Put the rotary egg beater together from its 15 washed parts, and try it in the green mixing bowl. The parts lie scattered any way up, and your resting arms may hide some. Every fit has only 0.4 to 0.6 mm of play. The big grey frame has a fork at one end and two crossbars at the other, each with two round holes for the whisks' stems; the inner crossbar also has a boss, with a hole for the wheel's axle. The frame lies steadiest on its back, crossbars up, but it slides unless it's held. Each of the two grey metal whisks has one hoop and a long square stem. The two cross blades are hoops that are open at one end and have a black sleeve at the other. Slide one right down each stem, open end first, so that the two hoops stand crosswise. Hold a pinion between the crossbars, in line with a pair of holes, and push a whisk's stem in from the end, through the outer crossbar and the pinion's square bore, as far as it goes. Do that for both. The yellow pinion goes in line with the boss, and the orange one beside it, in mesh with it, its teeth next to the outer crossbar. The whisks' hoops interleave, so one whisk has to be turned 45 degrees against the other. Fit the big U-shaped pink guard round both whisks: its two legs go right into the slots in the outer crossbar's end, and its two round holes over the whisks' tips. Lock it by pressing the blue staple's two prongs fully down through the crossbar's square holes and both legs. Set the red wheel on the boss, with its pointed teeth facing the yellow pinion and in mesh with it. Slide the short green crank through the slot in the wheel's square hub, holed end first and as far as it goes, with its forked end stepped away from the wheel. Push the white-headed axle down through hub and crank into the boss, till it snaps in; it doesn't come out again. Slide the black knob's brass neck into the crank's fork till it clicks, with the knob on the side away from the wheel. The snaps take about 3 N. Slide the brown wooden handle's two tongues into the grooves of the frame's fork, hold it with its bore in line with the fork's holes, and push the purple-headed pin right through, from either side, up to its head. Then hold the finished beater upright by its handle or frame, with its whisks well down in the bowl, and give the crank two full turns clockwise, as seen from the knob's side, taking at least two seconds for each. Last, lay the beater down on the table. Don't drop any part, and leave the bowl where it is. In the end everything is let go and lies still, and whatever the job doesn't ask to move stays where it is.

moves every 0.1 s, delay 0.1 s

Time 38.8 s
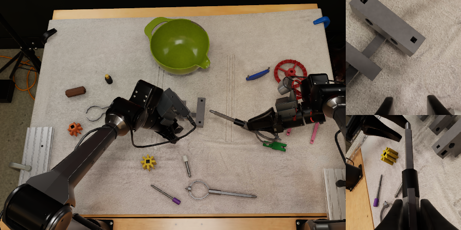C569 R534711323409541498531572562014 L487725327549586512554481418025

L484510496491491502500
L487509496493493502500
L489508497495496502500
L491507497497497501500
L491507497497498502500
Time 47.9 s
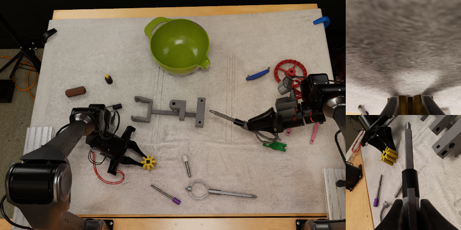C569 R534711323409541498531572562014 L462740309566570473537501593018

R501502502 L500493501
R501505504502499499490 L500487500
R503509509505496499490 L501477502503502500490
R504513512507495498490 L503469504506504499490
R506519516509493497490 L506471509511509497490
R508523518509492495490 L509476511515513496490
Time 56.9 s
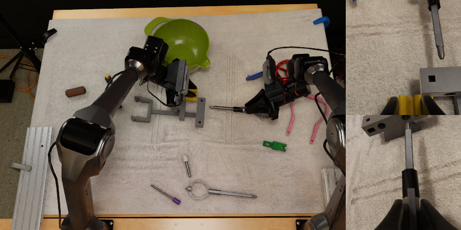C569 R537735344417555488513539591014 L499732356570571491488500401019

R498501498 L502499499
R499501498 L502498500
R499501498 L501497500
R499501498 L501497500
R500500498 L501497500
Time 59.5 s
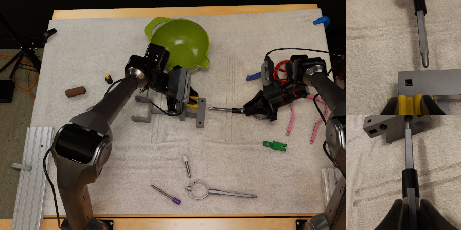C569 R536735343417555488513540591014 L500732350569572492487501401019

L499501492
L499501492
L499501492
L499500494
L499500497
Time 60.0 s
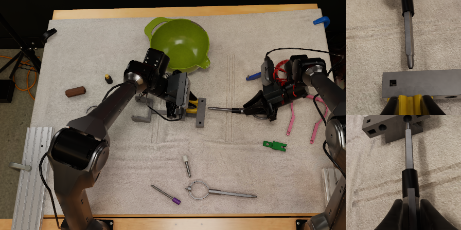C569 R536735343417555488513540591014 L499732347569572492487501401019

hold
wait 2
R498500500
R496500500
R496499501
R497499501
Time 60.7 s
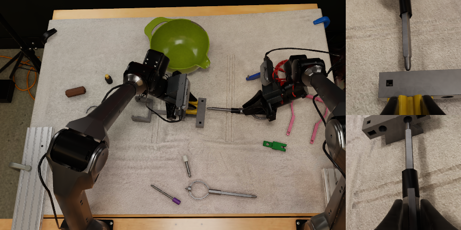C569 R536735343417555488513540591014 L499732346569572492487501401019

R498500501
R498500501
hold
hold
R499499500
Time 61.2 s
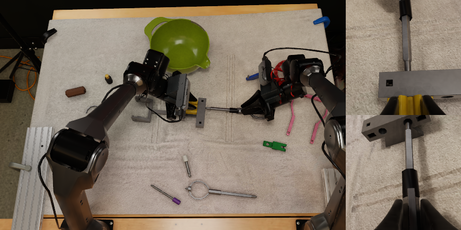C569 R535735343417555488513540591014 L499732346569572492487501401019

R499499500
R498500500
hold
R496500501
R494500501
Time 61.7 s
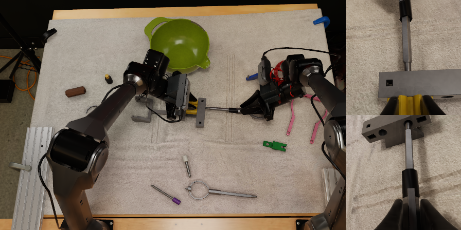C569 R534735344417555488513540591014 L499732346569572492487501401019

R493500501
R492500501
R492500501
R493500501
R493500501
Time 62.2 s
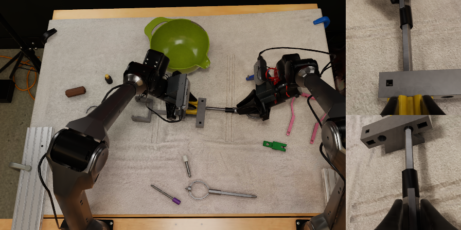C569 R531735344417555488513540591014 L499732346569572492487501401019

R493499501
R493500501
R493500501 L501500500
R492500501 L502499499
R493500501500500501490 L502499499
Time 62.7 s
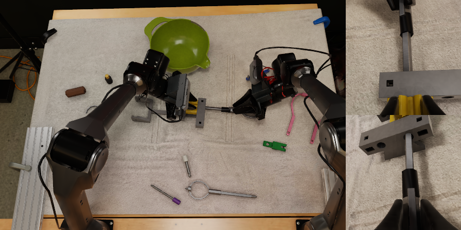C569 R528735344417555488513540591014 L499732346569572492487501401019

R492499501 L503498498500501499490
R492499501 L504498498
R491499501 L505498497
R494499501 L504498497
R493499501500499501490 L505498497500502498490
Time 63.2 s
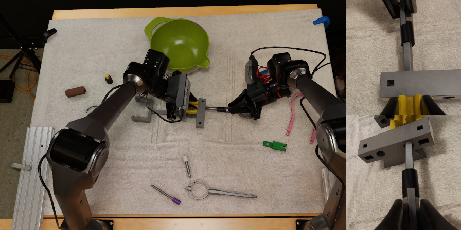C569 R525735344417555488513540591014 L499732346569572492487502401019

R493498501 L505498497
R491498501 L505497497
R489498502501499502490 L505497497
R488497502 L505497497
R488497502 L505497498
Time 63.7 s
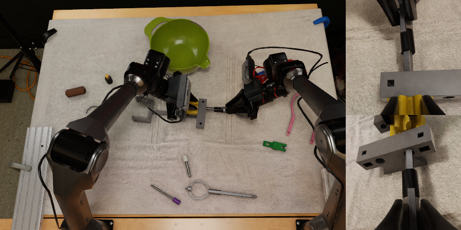C569 R523735344417555487513540591014 L499732346569572492487501401019

R489498501 L504497498
R489498501 L504497498
R490498502 L504498498
R490498502 L503498499
R490498502 L502498499
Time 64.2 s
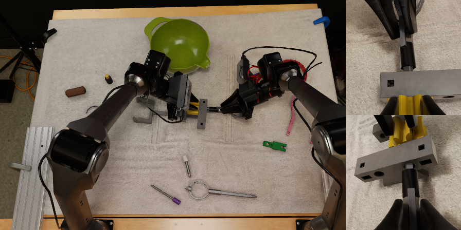C569 R519735345417554487512540591014 L500731346570571491486501401019

R491498502
R490498502
R489498502
R489498502
R490498501 L502499499
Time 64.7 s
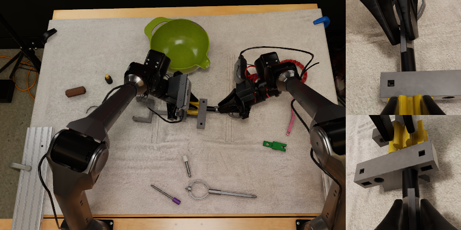C569 R518734345417554488513541590014 L500731346570571492487502401019

R491498501 L503499498
R491498501 L503499498
R491498501 L503499498
R491498500 L503499498
R491498500 L503499498
R491498501 L503499498
R491498501 L503499498
R496499500501499501490 L501500499500500500514
R500500500500500500490 L499501500500500500507
L499501500500500500505
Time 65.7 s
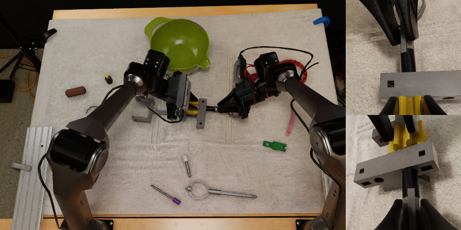C569 R517735345417554488513541590014 L500731346570571491486502401024

L495503503
R501499501507500500490 L489499505500498502500
R502499501514500499490 L484495505500498503500
R502499501519500498490 L476486506500496503500
R502499503521500498490 L469478506500495503500
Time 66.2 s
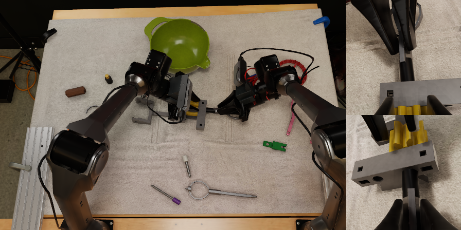C569 R517735344417555491514535593014 L501729344571570490484502401026

R501499504522500498490 L464477505499489504500
R500498504522499497490 L463479502498484506500
R500498504523499497490 L463485498497479507500
R500499504523500497490 L461491496496476509500
R500499504523500497490 L462494496496475509500
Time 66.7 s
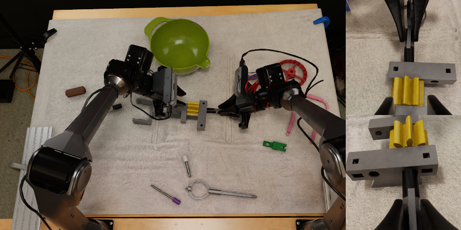C569 R518735344419558506514509599014 L491718344570571500499501400026

R499498504521500498490 L464495498496476508500
R499498504516500498490 L470497501497481507500
R500499504514500498490 L473499502498483507500
R500499504513500498490 L475501502498485506500
R500499504512500498490 L476502501498486506500
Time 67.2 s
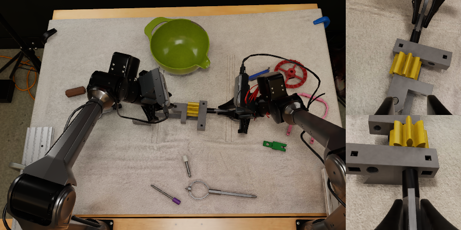C569 R518735343420557518513488598014 L482713341564576513521499402026

R500499504510500498490 L478502502498488506500
R500499504509501498490 L479503503498489505500
R500499504507501498490 L483504503499491505500
R500499504509501498490 L483505502498491505500
R500499504512501498490 L482505502498491505500
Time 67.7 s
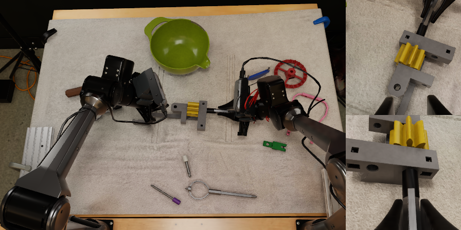C569 R518735343421556523513478597014 L479711340561577518531498405026

R500499504515501498490 L481504502498490505500
R500499504511500498490 L483505502498492505500
R500499505507500498490 L485506503498493505500
R500499504504501499490 L486508503498494504500
R500499504503501499490 L487508503498495504500
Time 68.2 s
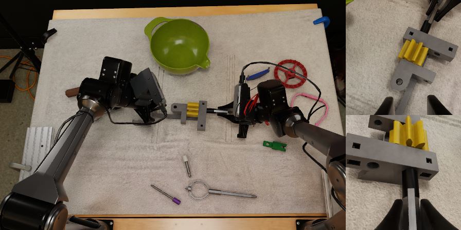C569 R518735343421554529512467594014 L477710340559578521536498407026

R500499504503501499490 L487508503499495504500
R500499504 L488507503499496504500
R500499504 L490506502499496503500
R501499503 L494504501
R501499503 L497503500
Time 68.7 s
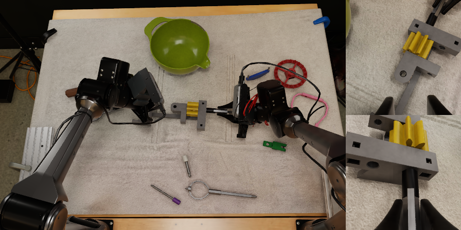C569 R517735344422554530512465593014 L475711341556580523539499408026

R501499502
hold
hold
R500500501500500500514 L498500501499497500513
R500500500500500500509 L497501501498494499513
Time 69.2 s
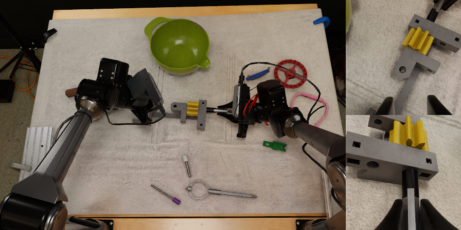C569 R517735344422554531512465593015 L474712340555580523540498408028

R500500500500500500507 L493502502495487498507
L490504503494482497500
R503499498 L488504504493478497500
R505497498 L488504505493477497500
R510493496 L488504505493476497500
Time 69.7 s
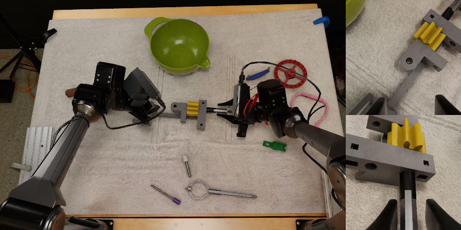C569 R517733344422554531512463592023 L471713341551581527558490419038

R514491494 L488504505493476497500
R517487490 L487504505493476497500
R518485486497500499500 L487504505492476497500
R514486480495500497500 L487504505492476497500
R510487477494500496500 L487504505493476497500
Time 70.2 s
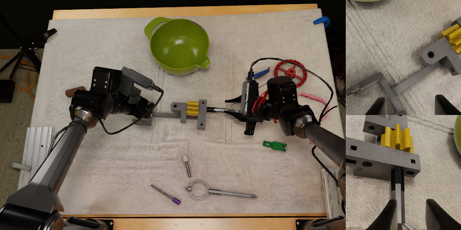C569 R523726343423554534513461591023 L466715342543584533581480445038

R504491472492500493500 L487504505493476497500
R500494469491502490500 L487504505493476497500
R497498466490503487500 L486504505493476497500
R495500465489504486500 L486504504493476497500
R495503465489504486500 L487504504493476497500
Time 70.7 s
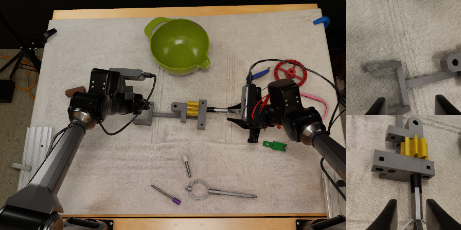C569 R523720334429564531510466594023 L461717344534586537594473477038

R494503465489504486500 L487504504493476497500
R494502467490504486500 L487505504492476497500
R494501468490505486500 L486506504492476497500
R494501469491505486500 L486506504491476497500
R494502469491505486500 L486506505491476497500
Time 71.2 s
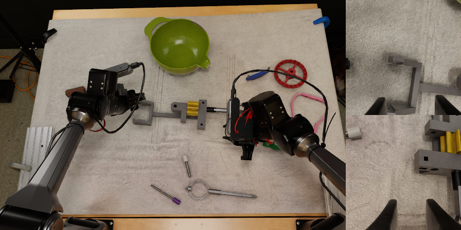C569 R519720320444579524508476597023 L456718345525589538594468512038

R495503469491505485500 L486507505491476497500
R495503470491505485500 L486507505491476498500
R495504470492505485500 L487507505491476498500
R495506469492505486500 L486507505491476498500
R495509469491505485500 L486507505491476498500
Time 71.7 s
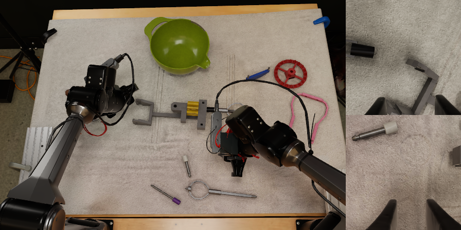C569 R516720308460590518509484598023 L451720346517592534583468546038

R496511469491505485500 L486507505491477498500
R496512469491505484500 L486507504491477497500
R496513469491505484500 L487507504491476497500
R496514469492504484500 L486508504491476498500
R496515469492504484500 L486508504491476498500
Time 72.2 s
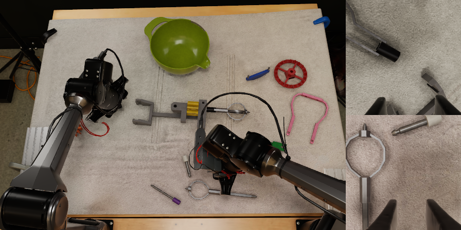C569 R512722296478597510511493599023 L446722348510596528561472574038

R497516472493504485500 L486507503491476498500
R498515476494504486500 L486507503491476498500
R500513482495504489500 L487507503490476498500
R501511486497503491500 L487508503490477498500
R503508492498502494500 L486508503490477498500
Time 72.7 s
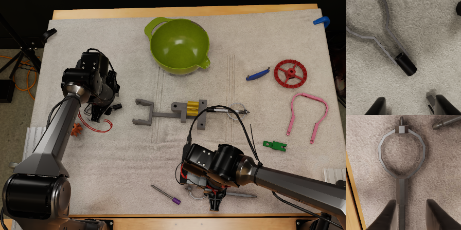C569 R509727286493600502514499599023 L441724350506598519532480593038

R503505496499501495500 L486508502491476498500
R503503498499501496500 L486507502491476497500
R503503499499501497500 L488507502491478498500
R504503499499501497500 L491506502493484498500
R504503499499500497500 L493506501493486498500
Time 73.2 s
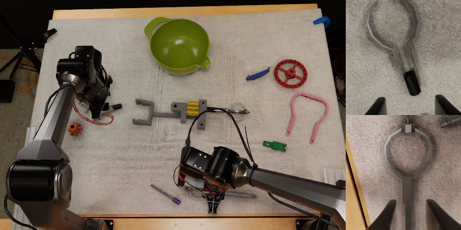C569 R509728285496600501515499599023 L435726351505599509500491600038

R503503499 L493506501494486498500
R502502500 L493506501493486498500
L494505501494487498500
L495505501494489499500
L497504500496493499500
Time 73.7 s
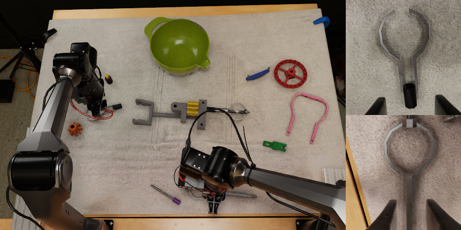C569 R510729285498600500515500599023 L431727352505600503481498598038

L499504500497497499500
L500503500
L501503501
L501503501
L502503501
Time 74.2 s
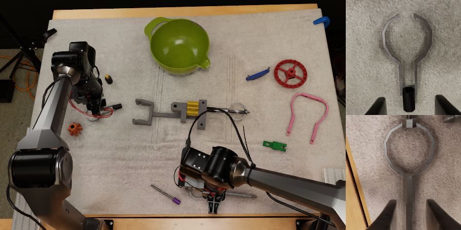C569 R510729285498600501515500599023 L431728352505600502477499597038

L501502500
hold
hold
hold
hold
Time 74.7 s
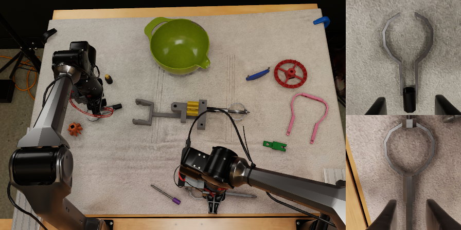C569 R510729285498600501515500599023 L431728352505600500477501597038

R500511500500500500510 L501512501
R500520500500500500510 L501521501501501500500
R500525501500500500505 L501526501
R501520500 L500521500
R501517500 L501517500
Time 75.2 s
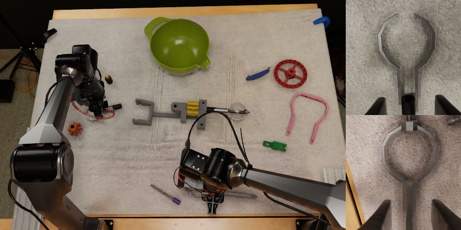C569 R510733285499600500515500599032 L431733352505600501477501597038

R501515499 L501515500
R502516499 L501515500500501500500
R502515499 L501515499
R502514499 L501513499
R502512499 L501512498
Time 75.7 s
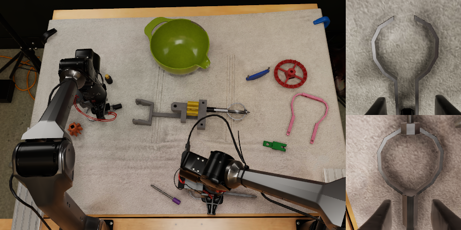C569 R510738285498600500515500599032 L431738352505600501477501597038

R502512499 L502512498
R502512499 L502512498
R502509499 L502509499
R503506499 L502506499
R503504499 L502504498
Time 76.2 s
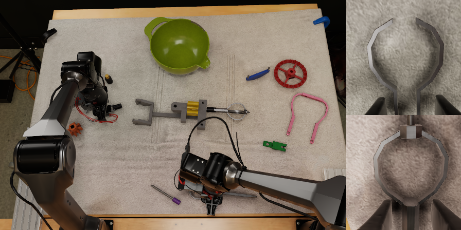C569 R509741285498600501515500599032 L431742352505600501477501597038

R503504499 L502503498
R503504499 L502503498
R503503499 L502502499
R502503499
hold
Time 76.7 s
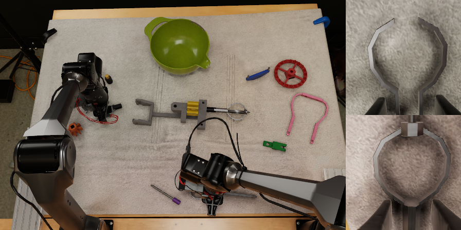C569 R510742285498600500515500599032 L431742352505600501477501597038

hold
hold
hold
R500500500500500500469 L500500500500500500462
R500500500500500500469 L500500500500500500462
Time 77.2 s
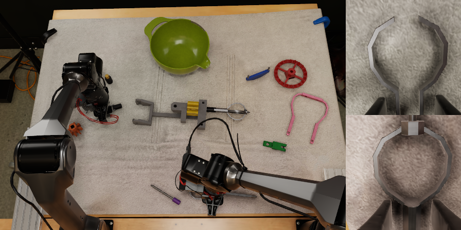C569 R510742285498600501515500599025 L431743352505600501477501597031

R500500500500500500483 L500500500500500500477
R500500500500500500488 L500500500500500500481
R500500500500500500488 L500500500500500500481
R500500500500500500488 L500500500500500500481
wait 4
R500493500 L500496499
R500486500 L500493499
R501472502500503500490 L500485499
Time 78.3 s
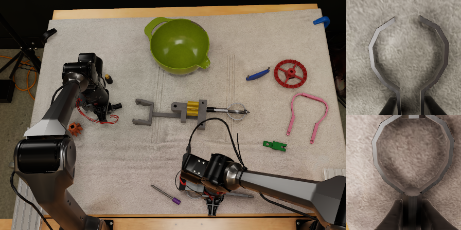C569 R510742285499600500515500599014 L431743352506600501477501597020

R501458505500506501490 L500477499
R503453511501513502490 L500469501501501500490
R507455516500518501490 L499465503502503500490
R510463519500523501490 L499469503502506500490
R511468520500525501490 L499475501501508500490
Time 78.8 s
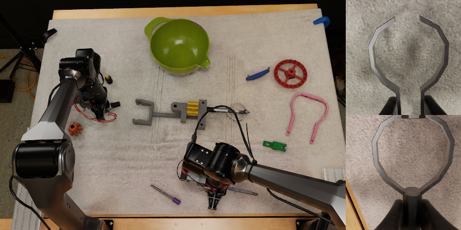C569 R512729288499600500527500596014 L431736351505600499479502598020

R511472520500526501490 L499483500501512500490
R511473521500526501490 L498489501501514500490
R511475521500526501490 L497492501502516500490
R511476521500526501490 L497493502502516500490
R511478520500526501490 L497493501502516500490
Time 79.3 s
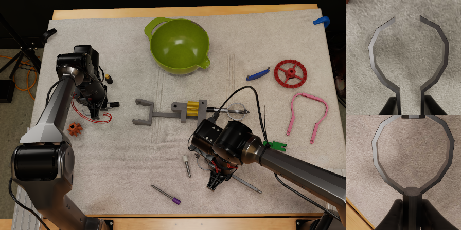C569 R517721296500600500558500581014 L432733351506600498498502600020

R511479520500526502490 L497494501501516501490
R511480521501526502490 L496494501501516501490
R511481521501526502490 L496495500501516501490
R511482521501526502490 L495495501501516501490
R511483520500526501490 L495496501501516501490
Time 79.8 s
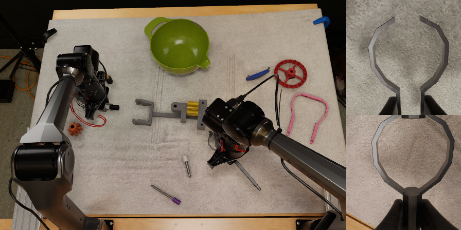C569 R522715304499600501583500556014 L432733350505600497521502598020

R511485520500526501490 L495496500501516501490
R511487520500526501490 L495497500501516501490
R507491514500518501490 L495497500501510501490
R507493513500517501490 L495497500500509501490
R506493512499516500490 L495498500500509501490
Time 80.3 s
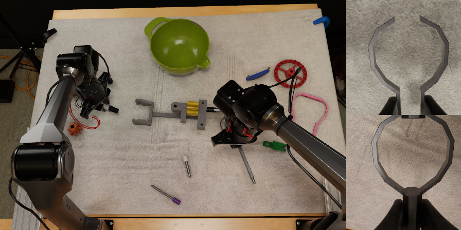C569 R526711311499600501596501528014 L432733350505600497542501591020

R506493513499516500490 L495498499500509501490
R504494509500512500490 L495498500500506501490
R504495507500510501490 L495498500500505501490
R504495507500510501490 L495498499500505501490
R504495509500510501490 L495498499500505501490
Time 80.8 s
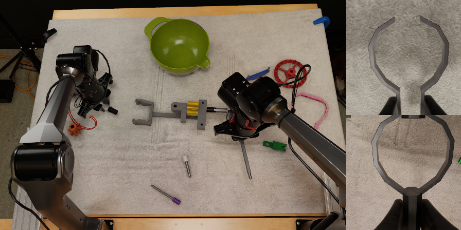C569 R529711315500600501599500512014 L432733350505600497551500586020

R504494509500511501490 L495499499500506501490
R503494509500511501490 L495499499500506501490
R502495506500509501490 L495499499499504501490
R501495504500505500490 L495499499
R500495502 L496499499
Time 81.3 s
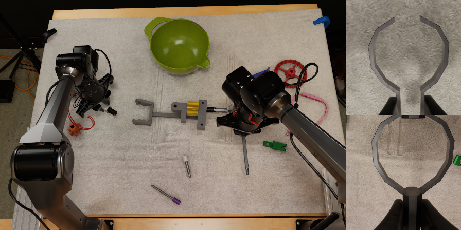C569 R530710318499600501600501500014 L432733350505600497558500581020

R500496501 L496498499
R500496501 L496498500
R500496501 L496498500
R500496501 L497498501
R500497501 L499499502
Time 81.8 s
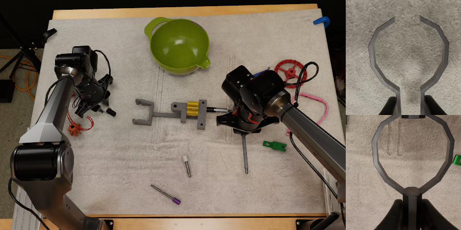C569 R530710318500600501600500499014 L432733349505600495558501582020

hold
hold
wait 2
R504500507500508501490 L499500500501505501490
R508500513500516501490 L499501499501511501490
R510501518500523501490 L499502499500515501490
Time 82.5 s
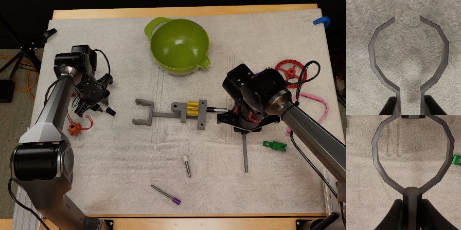C569 R531709319500600501600501494014 L431733349505600496560501580020

R510502520500525501490 L499502498500517501490
R510503520500525501490 L498502498500517501490
R510504520500524501490 L498503498500517501490
R510505520500524501490 L499503497500517500490
R510506521500525501490 L499504497499517500490
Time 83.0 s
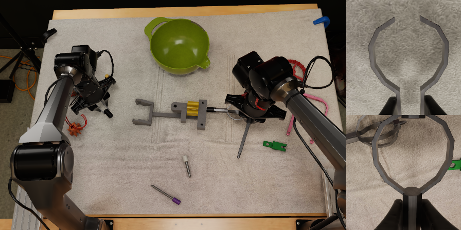C569 R536711327500600501592500461014 L431733349503600496576500564020

R510507522500525501490 L499504496499517500490
R509508523501525501490 L499505496499517501490
R509509523501524502490 L499504496500517501490
R509510523501525502490 L499505496499517501490
R509511523501525502490 L499505496499517501490
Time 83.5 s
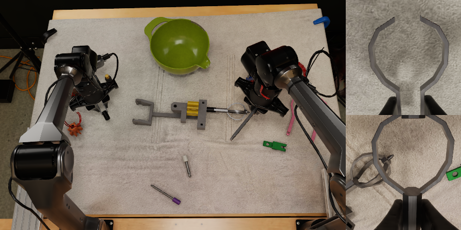C569 R541714335501600499573499431014 L431733348502600495589500545020

R509512522501525502490 L499505497500517501490
R508513522502524502490 L499505496500517501490
R508514522502524502490 L499505496500517500490
R508515523501525502490 L498504497500517500490
R509516523501525501490 L499503498500517500490
